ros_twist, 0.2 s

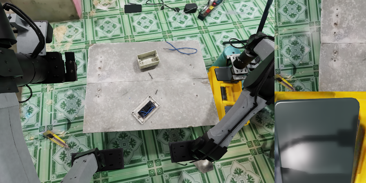R 361 -514 -56, -8 -15 -99, -99 8 6, 98. L 277 249 298, 46 0 -89, -2 -100 -1, 98. Camera 79 64 668, 29 -7 -95, -10 -99 4

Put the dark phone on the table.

right_twist: {linear: {x: 0.002, y: 0.000, z: -0.029}, angular: {x: -0.01, y: -0.01, z: 0.00}}
right_gripper: {position: 0.098}
left_twist: {linear: {x: 0.000, y: 0.000, z: 0.000}, angular: {x: 0.00, y: 0.00, z: 0.00}}
left_gripper: {position: 0.098}
